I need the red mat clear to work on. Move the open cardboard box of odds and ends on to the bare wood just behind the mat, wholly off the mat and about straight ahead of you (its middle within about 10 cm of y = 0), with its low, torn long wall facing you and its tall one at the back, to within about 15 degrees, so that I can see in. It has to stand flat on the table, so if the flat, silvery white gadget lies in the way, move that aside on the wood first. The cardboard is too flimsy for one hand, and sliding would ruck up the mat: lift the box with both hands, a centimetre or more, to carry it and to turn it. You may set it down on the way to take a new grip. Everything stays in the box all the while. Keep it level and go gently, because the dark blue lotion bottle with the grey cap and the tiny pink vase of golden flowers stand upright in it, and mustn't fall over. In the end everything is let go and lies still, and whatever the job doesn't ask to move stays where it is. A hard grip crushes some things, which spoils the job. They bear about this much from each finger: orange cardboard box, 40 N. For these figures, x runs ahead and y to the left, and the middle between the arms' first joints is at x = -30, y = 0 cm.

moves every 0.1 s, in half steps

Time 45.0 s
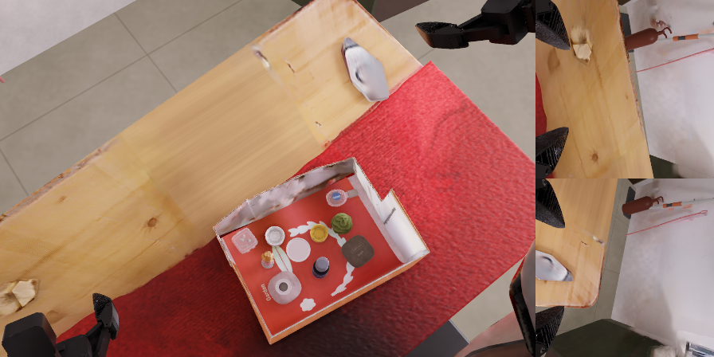C567 R567675405439558554564497576093e621670302 L425713297468561572592503538093e516671205

R499502494500494500500 L504496501498506503500
R498504489500486500500 L512492501497512508500
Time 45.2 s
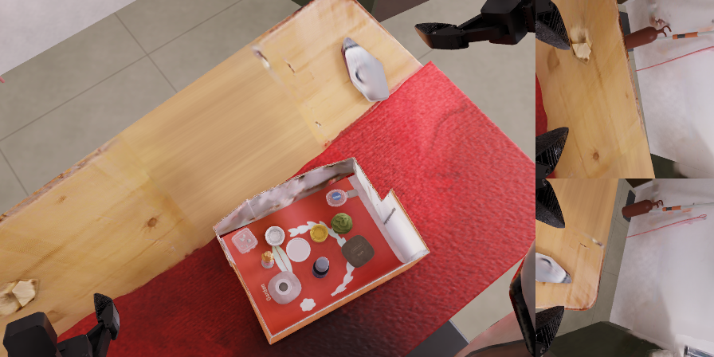C567 R566675404437558552561497579093e622670302 L426713297469561573593505536093e515671204

R502512480500476497500 L522486500494524513500
R503516471500470497500e563490500 L530486502490532518500e458476431
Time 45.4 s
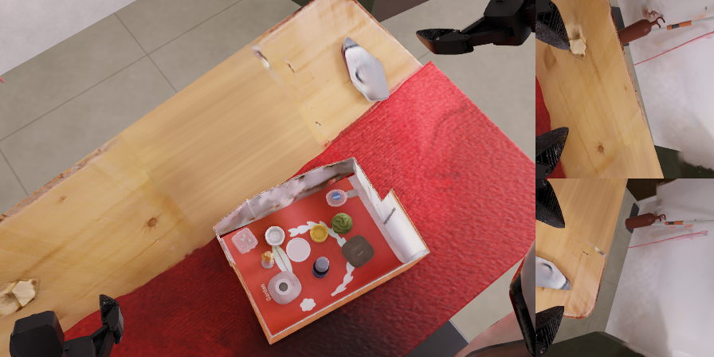C567 R565675402432558545553497585093e626669302 L428711298473561574596510527093e513669199

R506518467500468497495e568486501 L530484502489534519494e453470428
R507520469501468496495 L536486498488534521494
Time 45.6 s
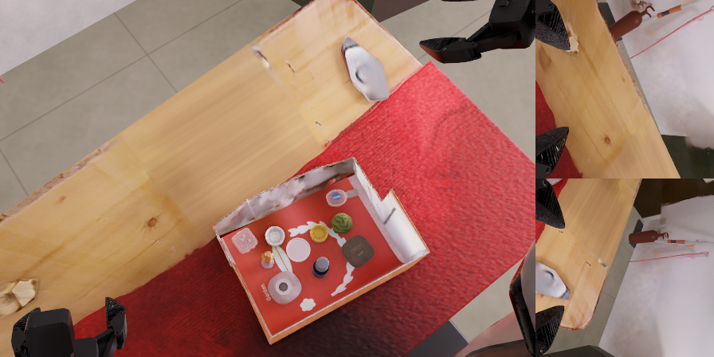C567 R565677398427558536541496591091e633668303 L431709298477562575597518515091e508666193

R504520466500466497494 L536486501489534519494
R504518466500466497500 L538488502489534519500
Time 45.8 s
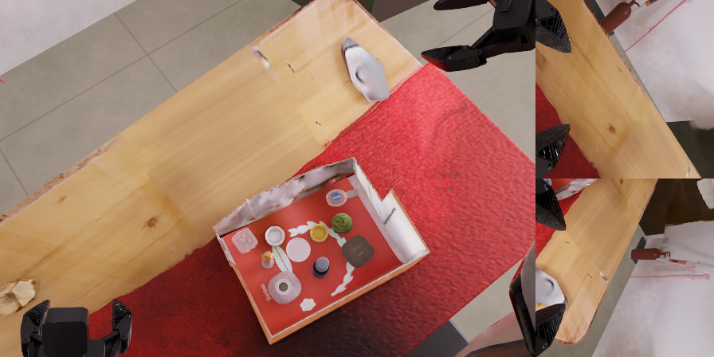C567 R564678394423558526529495596087e637667303 L435707298482563575597525502086e505664188

R506518467500468497500 L536486501489534519500
R502518465500468497500e540482513 L539488500489534519500
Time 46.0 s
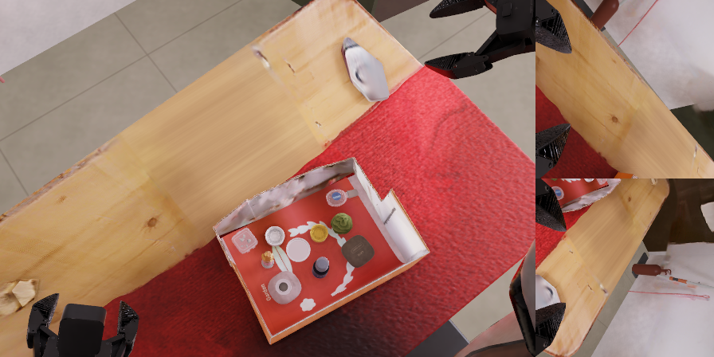C567 R564679390421559516517495598086e640665304 L438706299487565575594532489086e502661185

R501520464500466497500e537480516 L536488501489534519500
R502520462498466496500 L538490502490536518500
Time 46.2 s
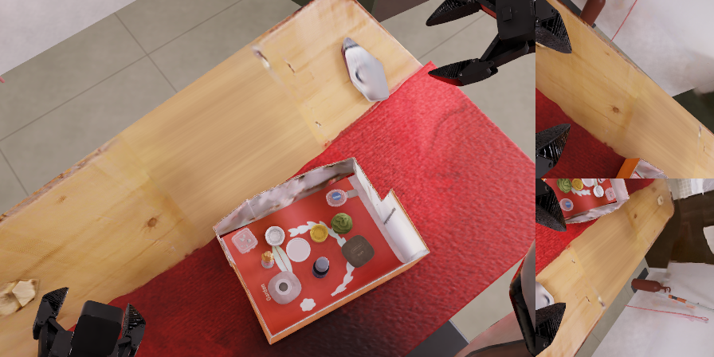C567 R564681386420559506504495600086e644663306 L442704299492567574590537476086e499659182

R500520461498466496495 L536490501489534519494
R499518463500466497495 L537492499489534519494
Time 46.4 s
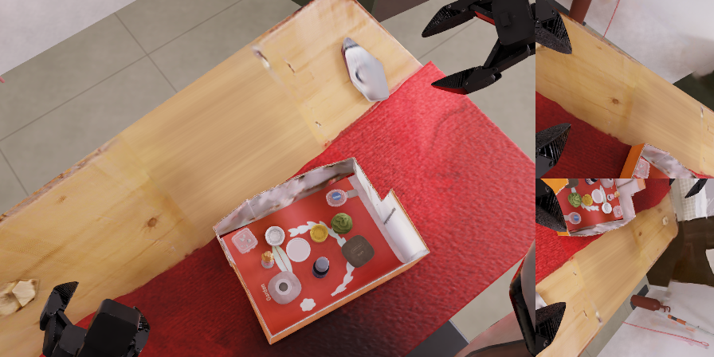C567 R564683382420560496491495599084e646662308 L446703299496569572583542464083e495656180

R499518463500466497494 L540492501490536518494
R496516463501466498500e532472532 L536494501489534519500
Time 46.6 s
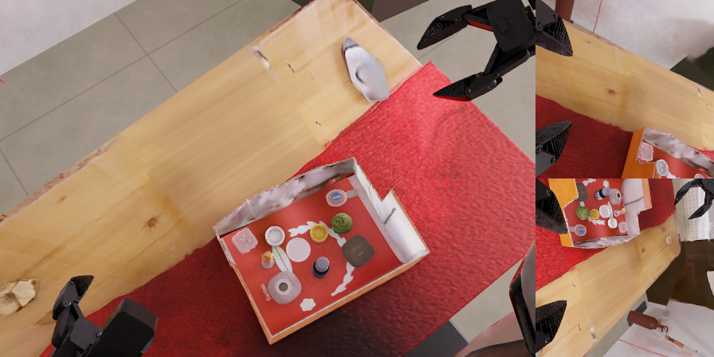C567 R563684378421560486478494597081e648660310 L450702299500571570575546453080e492653178

R496516463501466498500e535466537 L538494502491534520500
R503522461499464494500 L540494501491534520500
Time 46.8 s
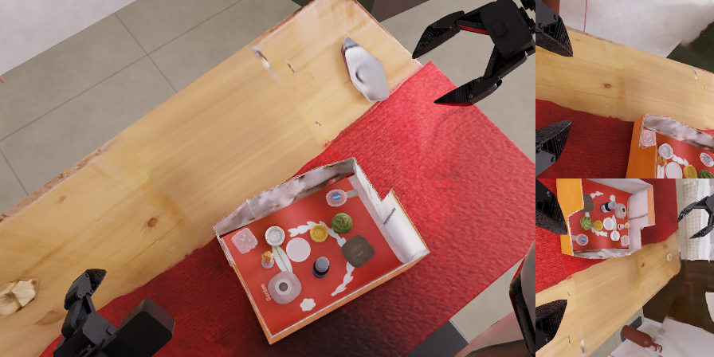C567 R563685374425561476465494594080e651657314 L453701300503573568565550443079e488650177

R500520458498464496500 L539496500489534519500
R496514463500466500500 L540494501490534518500
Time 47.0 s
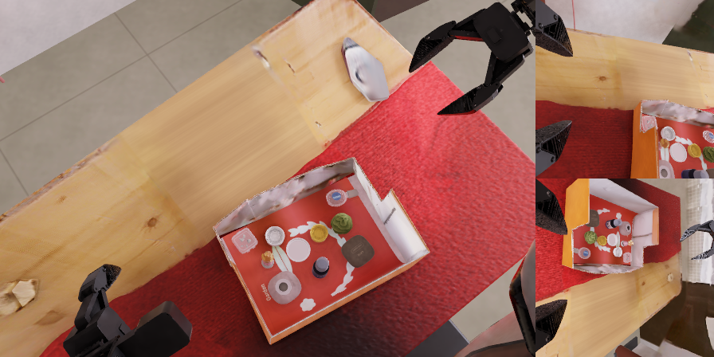C567 R563687369429561466453495588080e651655317 L457701300506576564554552433079e484647177

R495516462500466497494e515466545 L537494503489534519494
R496516463500466497494e516458550 L537496503489534519494
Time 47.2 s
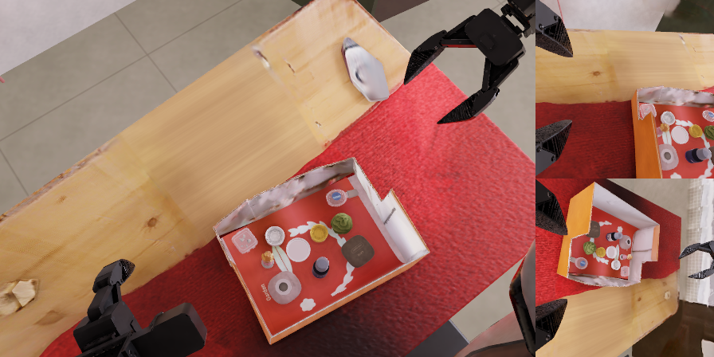C567 R562688365434561457443495582077e652652321 L461701300509579560541552425076e481644178

R501518464501464496494 L538494505492534519494
R497518462500464497500 L538496502492534519500
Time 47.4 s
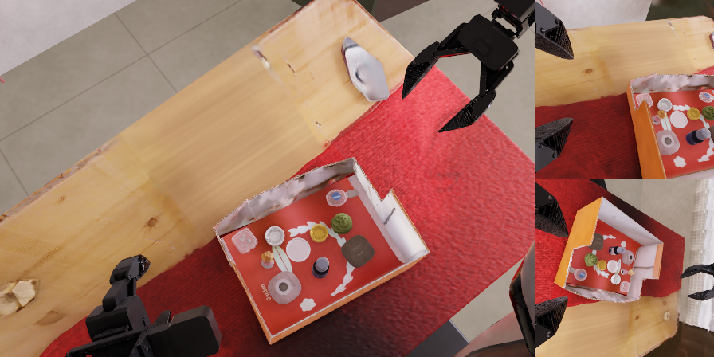C567 R563690361441562449432495573074e651650325 L465700300510582557528552420073e477642179

R495514465501464498500e484480540 L538498502489536519500
R495514465501466498500e486476541 L535498502489534519500
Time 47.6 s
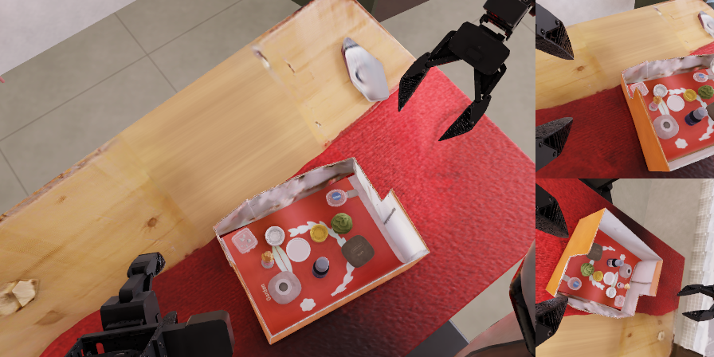C567 R562691357448563442423495564073e649648329 L469700300511585552514550415072e474640181

R500516466501466496500 L534496504492534519500
R497514462500464497500 L537498503492534519500
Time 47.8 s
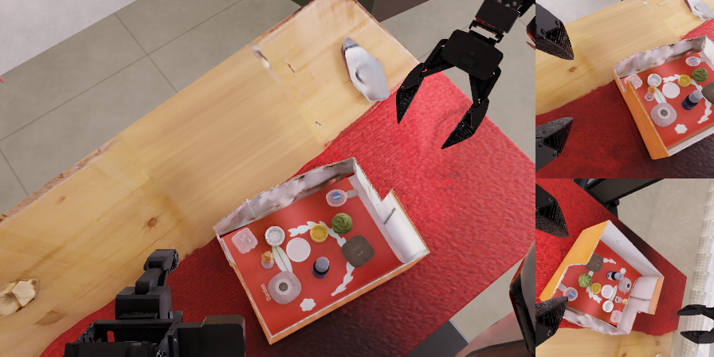C567 R563693353457563436415496553073e647648332 L472700300512587548500548412072e471639183

R492514465500464500494 L534500504491534520495
R494514467500464500494e471476541 L535500505491534520495
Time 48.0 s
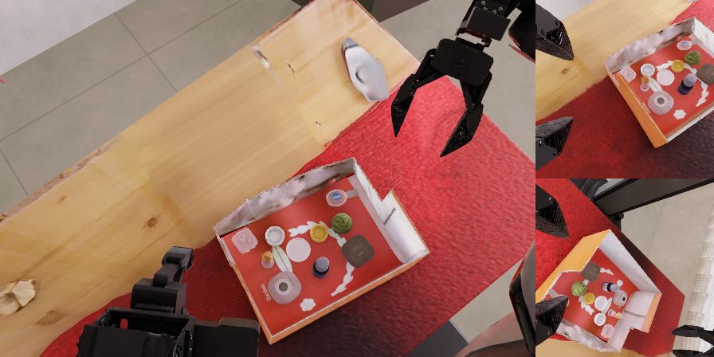C567 R562694349465563430409496541070e643647335 L476700300510590543486544411070e469639186

R496512468500464497494e474464548 L534500504492534519494
R500514468502464494500 L535500505492534519500
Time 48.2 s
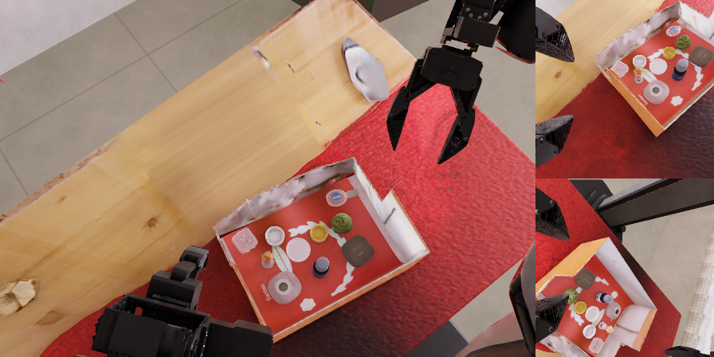C567 R562696346475563427404496529067e640644339 L479700300509592539471540413067e467639189

R500514468502464497500 L533500506490534518500
R499514470501464498500 L534502507491534516500
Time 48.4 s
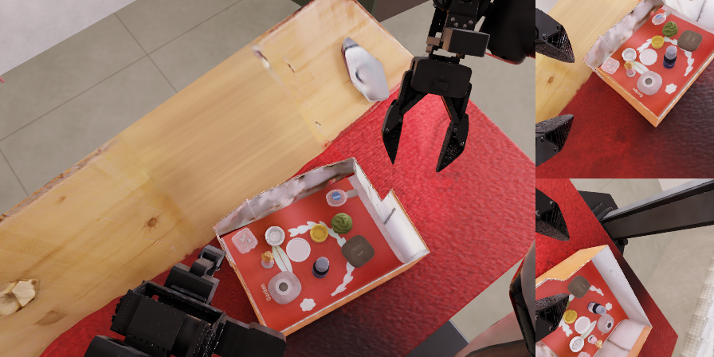C567 R561697343483563425402496519066e637642342 L482700300508593535461535415066e466640192

R501514474502466497500 L527504507492534519500
R501514474502464497500 L531504504492534519500
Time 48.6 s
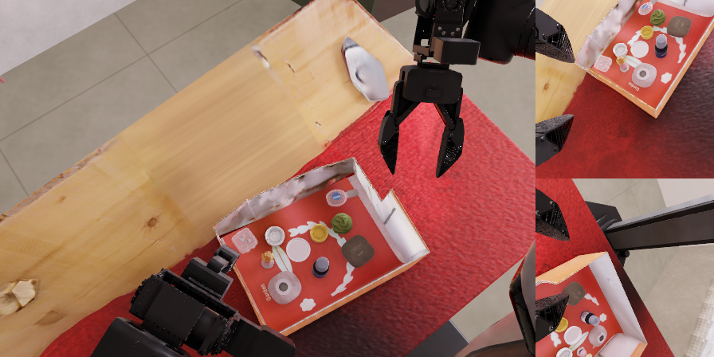C567 R562698339495564423400497504066e632638347 L485701301505595530445528421066e466642198

R499514470502464497495 L530504506492532519494
R499514473502464497495 L530506506492532519494
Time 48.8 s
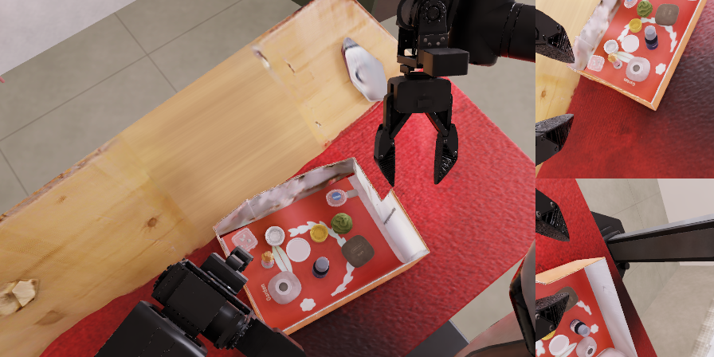C567 R561700336505564423400497491064e626636350 L488702301501596527435521427063e465643202

R500512476500464497494e435466528 L527506507491532516494
R501510481501468496500e438470523 L523506506493530514500
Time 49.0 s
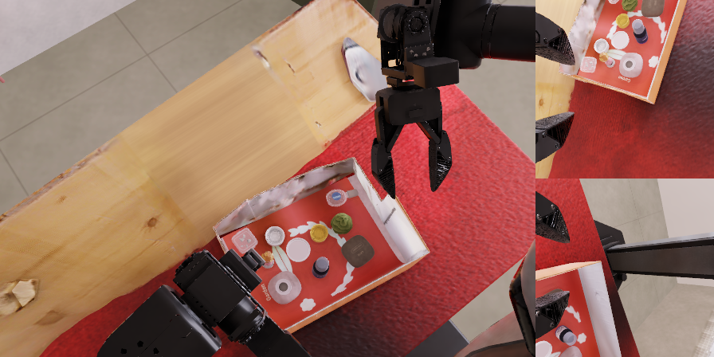C567 R561701333515563424402498478061e620633352 L491702301499597523425515435059e465645207

R501508491503478495500 L515504506495520511500
R501506491504482498500 L512504504496516509500
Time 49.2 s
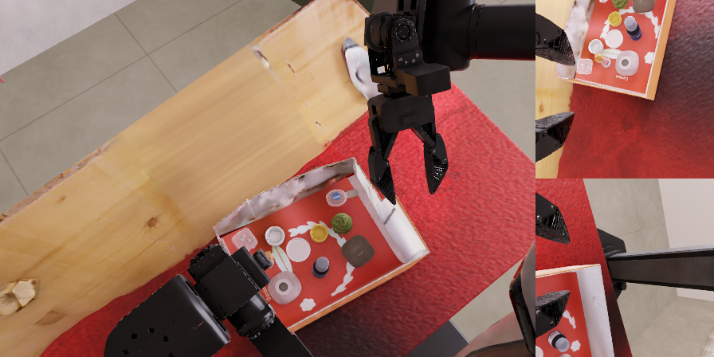C567 R561702332521564426404499471060e615632353 L492703301496598522421511440059e465645210

R501506491501482498500 L512506504496516509500e489490526
R500506490500482500500 L512506504496518509500e485486529
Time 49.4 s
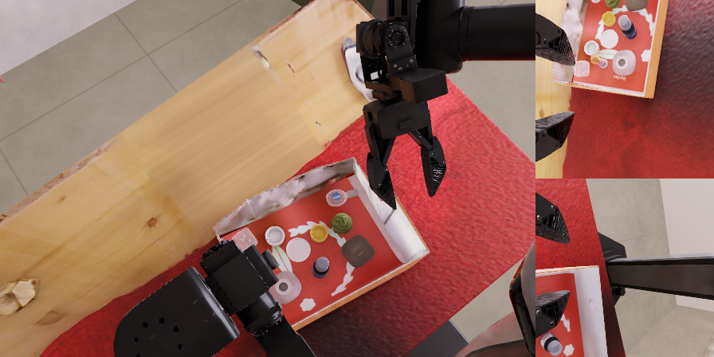C567 R561702330526564428406499465059e612631353 L494703302495598521417507445059e464645213

R500506493501482498500 L507506500496516509500
R500506493501484498500 L506506499496514509500
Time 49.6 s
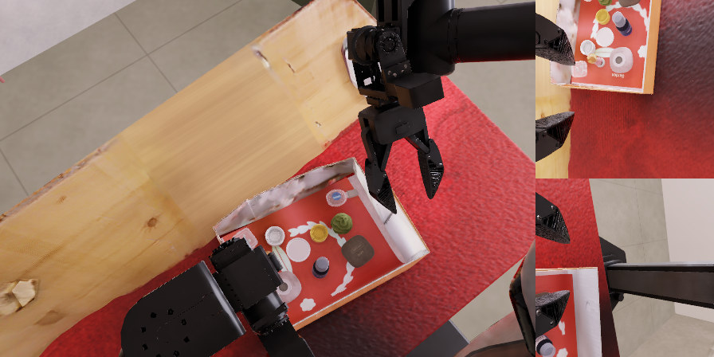C567 R561703329530564429409499460059e608630354 L494704302493598520414504450059e464644215

R500506493503484500500 L512504501494516508500
R502502497501490498500 L508502503497510505500e494492520
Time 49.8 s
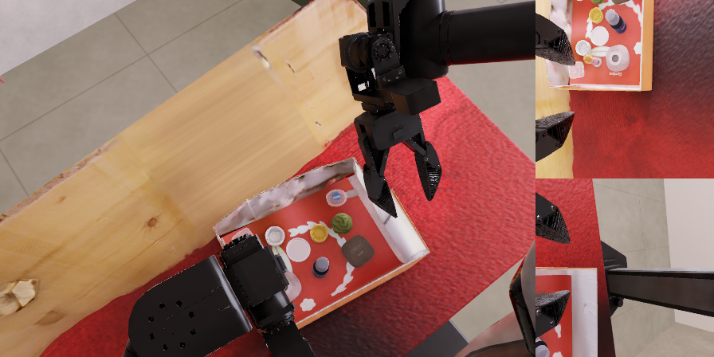C567 R561703328534564431411499455059e606629354 L495704302491598519411500454059e464644217

Re488490504 L503502502e492490509
R502500504
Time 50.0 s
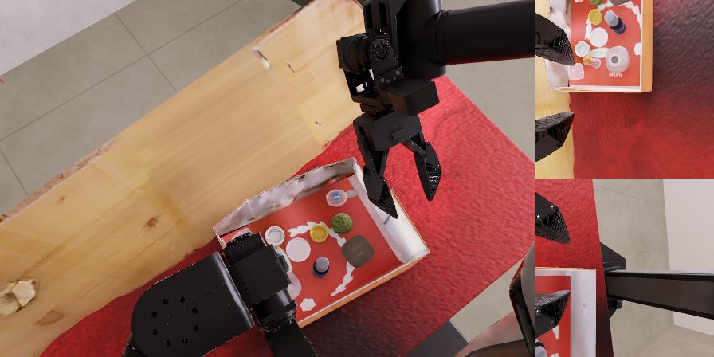C567 R562703328535564431411500454059e605628354 L496704302491598518411500455059e463643218

hold
hold
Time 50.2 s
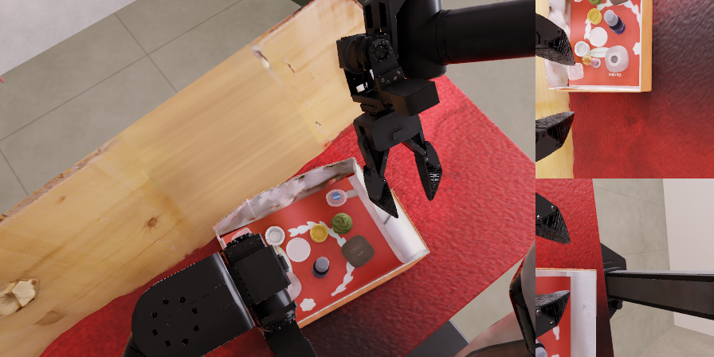C567 R562703329535564432411500454059e605628354 L496704302491598518411500455059e463643218

hold
R494514498502500501494 L496512502500500500494
R491526496502502501494 L495524504500500500494
